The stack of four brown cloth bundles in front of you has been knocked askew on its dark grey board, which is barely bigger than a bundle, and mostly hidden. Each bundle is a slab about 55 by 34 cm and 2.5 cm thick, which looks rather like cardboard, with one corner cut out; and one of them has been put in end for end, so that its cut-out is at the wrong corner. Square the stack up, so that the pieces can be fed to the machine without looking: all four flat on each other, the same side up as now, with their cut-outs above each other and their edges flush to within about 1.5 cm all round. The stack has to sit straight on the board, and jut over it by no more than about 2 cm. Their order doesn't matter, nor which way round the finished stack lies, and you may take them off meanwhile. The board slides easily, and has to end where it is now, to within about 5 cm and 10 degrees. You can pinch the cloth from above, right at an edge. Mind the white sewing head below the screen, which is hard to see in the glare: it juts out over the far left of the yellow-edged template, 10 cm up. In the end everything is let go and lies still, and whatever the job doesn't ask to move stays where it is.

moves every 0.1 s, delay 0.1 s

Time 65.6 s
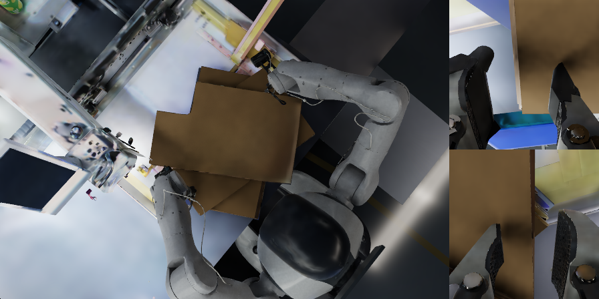C587 R543867333500598517581490558032e606767296 L460868219517596479581499558032e471758174

R499504499500499500468 L499501500500500501468
R501503500500500499482 L499501500500500500482
R500502498499499500492 L500500500500500500492
R500502498500499500492 L500500500500500500492
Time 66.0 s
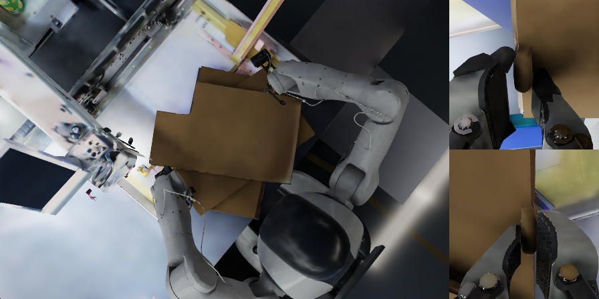C587 R543868333500598518581489558009e606767296 L459869219516596478581499558009e471758174

R500501498500499500492 L500500500500500500492
R499491498 L501490500
R499481498 L501480500
R498468498 L501468501
R497460498 L502461503e505487485
R497455501 L501457503e505486484
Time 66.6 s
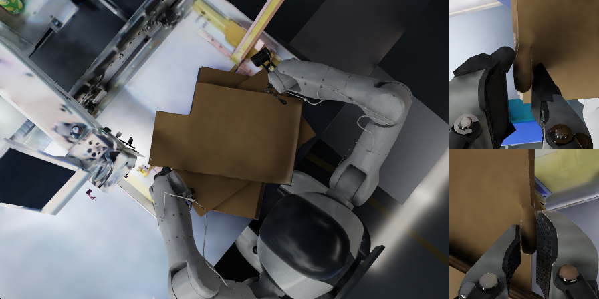C587 R543860332501599516581490558010e607764294 L460860219516596477582500558009e473755171

R497454504 L499457503
R498470507 L496473503
R498487507 L496490503
R499495504 L498498500
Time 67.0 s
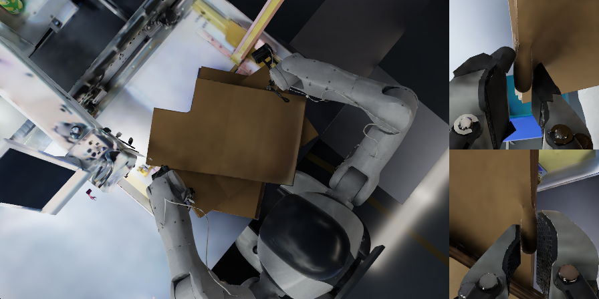C587 R542847331500599516580490559010e609759289 L460848220516596478582499558009e475751167

R499496504 L498498500
R499496504e502502502 L498498500
R499496504 L498498500
R499497504
R500498503
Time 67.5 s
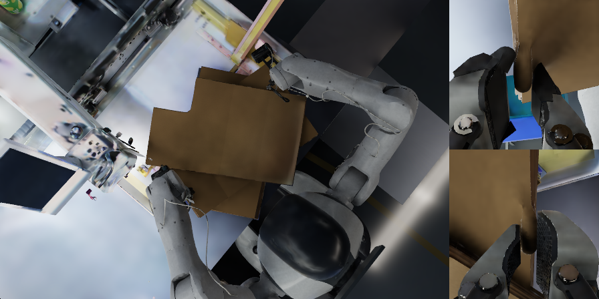C587 R542847332500599517580490559010e609759289 L460847220516596479582499558009e475751167

R500498502
R500499502
hold
hold
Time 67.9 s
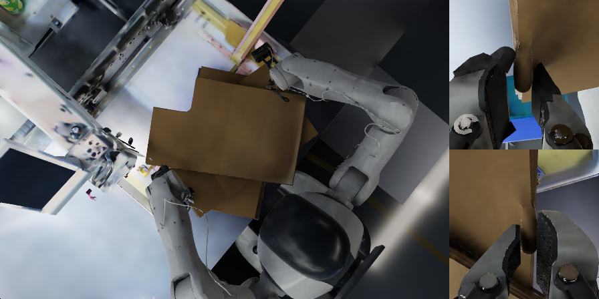C587 R542847332500598517580490559010e609760289 L460847220516596479582499558009e475751167

hold
hold
R490499507500495500492 L513500491500495500492
R480499512500490500492 L525500483500489500492
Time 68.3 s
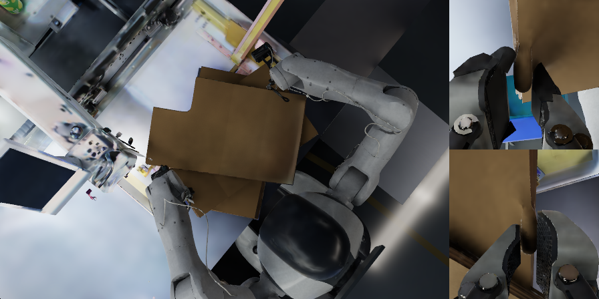C587 R541846333499598517580490560010e608760290 L461847219516596479581499559009e476750166

R479501512500489499492 L528500481500489500492
R477502511499488499492 L529500482500489500492
R473501511500487499492 L531500483500488500492
R476501510500489499492 L528500486500489500492
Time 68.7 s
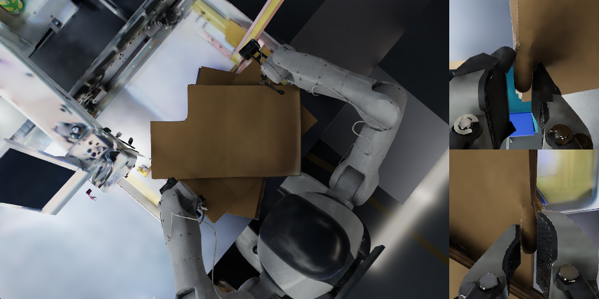C587 R532846338496598517568490572010e600761292 L472847212520596482569500573009e478746158

R473502508500488499492 L529500487500489500492e501496478
R468502508500487499492 L533500488500487500492e501496477
R473502506500489499492 L528500490500490499492
R472502504500489500492 L526500492500490500492
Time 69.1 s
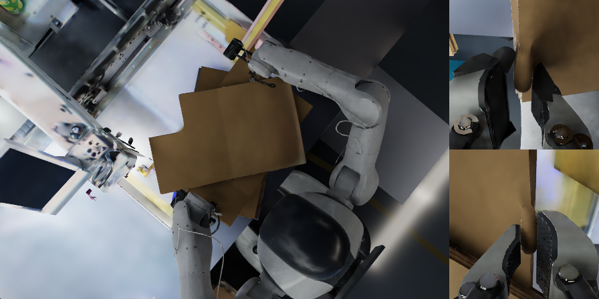C587 R520845342493598516554490583010e590763294 L484847207522596485554500584009e480743150

R467502503500488500492 L529500493500488500492
R468502502500488499492 L527500493500490500492e523487496
R468502501499489499492 L526500495500490500492e530484502
R465502499499488500492 L524501496499488501492
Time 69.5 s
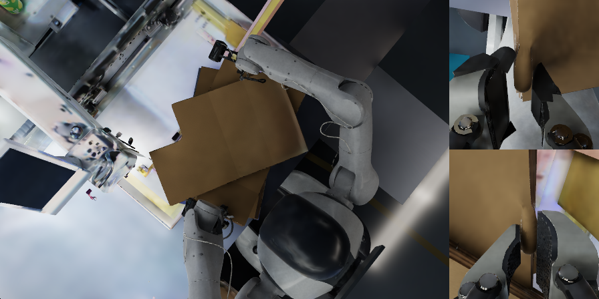C587 R506845344491598515537490592010e577767294 L496847205526596491538499593009e487739146

R464502498500488500492 L523501496499489501492
R466504497500489499492 L523502497499490500492e531488505
R466506496500489499492 L522504498499490500492e536488510
R476514495499493500492 L513513497499493501492
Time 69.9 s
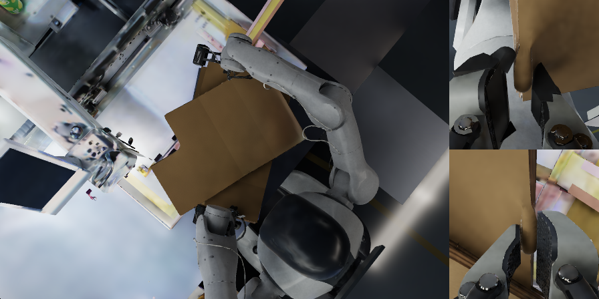C587 R494845344489598514523489597010e567772293 L504847205527596495524498597009e496735147

R487520496499496500492 L507520497499496501492
R495525497 L505524497
R499526498 L503525497
R501528498 L503526496
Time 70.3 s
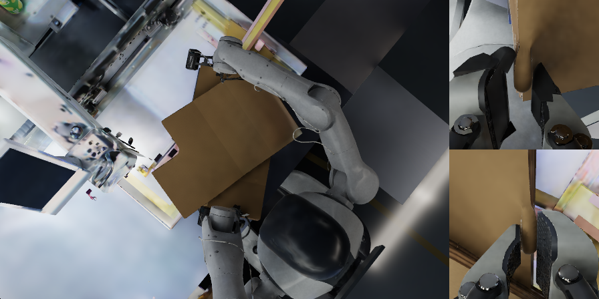C587 R488853343487598514518489598010e561778293 L506856205526597497519498598009e499735154

R502529498 L503527496
R502529497 L503526497
R502529496 L503526498
R502523494 L503519499
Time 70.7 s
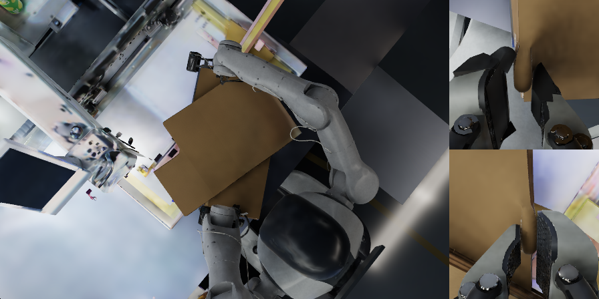C587 R488861344487598515519488597010e560781294 L506865204526596496519499598009e496737161

R503518494 L503513499
R503512494498499499524 L502507499499500500524
R503509494498499499524 L502503499499500500524
R503507494498500499518 L502502500500500500518
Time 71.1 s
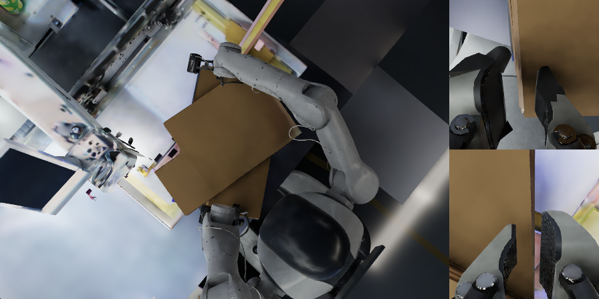C587 R488865344487598514518488598029e560782295 L507869204526596495519500598028e495739165

R502506495 L502501501
R502506495 L502501500
R502506495 L502501500
R502505496 L502501499
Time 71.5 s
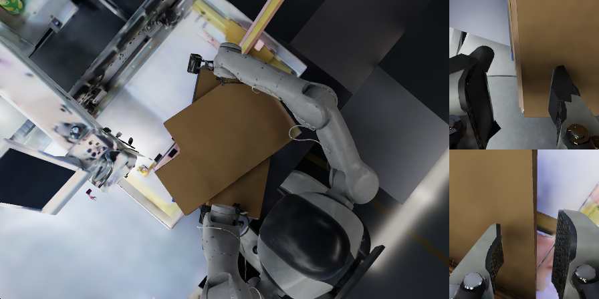C587 R488866343487598514519489598032e560782294 L507869204526596496519499598032e495738164

R501480497 L501478499
R501457497 L501454499
R496462501 L498466505
R495483501 L498489506
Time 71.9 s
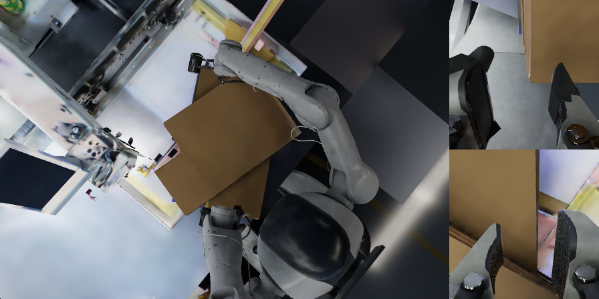C587 R489858342489599512518490598032e561780294 L507859203527596494519501598032e498736158

R499498499 L500498501
R499498499
R498498500
R499498500
hold
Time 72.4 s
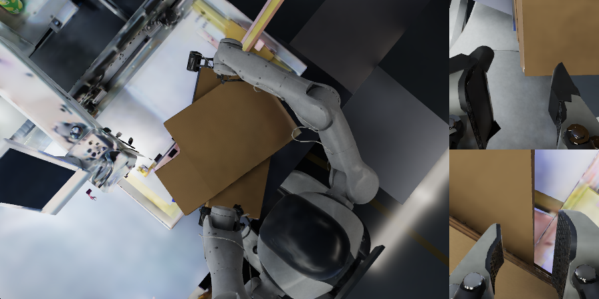C587 R489855343488598513518489598032e562778294 L507857204526596496519499598032e499735156

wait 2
R512500491499503499500 L491499512502503501500
R524500482497507498500 L481497524503507502500
R530499479497508498500 L478497529504508502500
R519499488498505499500 L487499517503504501500
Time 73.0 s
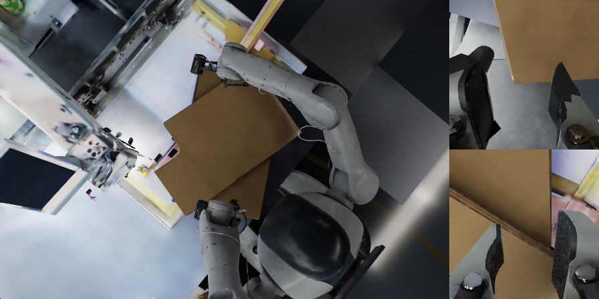C587 R494856337490599511525491597032e566774294 L502856210524597497525497597032e497736158

R520499487498505498500 L487501517503504501500
R527500483498508497500 L481501523503507502500
R531500479497508498500 L478501528504508503500
R519500488498505499500 L487502517502505502500
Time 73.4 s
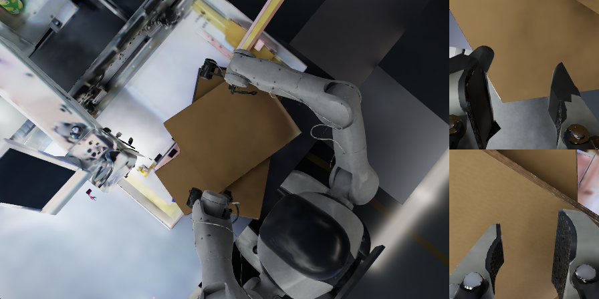C587 R504855330494599509534494594032e574768294 L495856219521598500534493594032e492739162

R519500488499505498500 L488502517502504501500e487508507
R526500483498508498500 L482502523503507502500e483511510
R531500479497509498500 L479501529504508502500
R519500488499505499500 L488501518503504501500
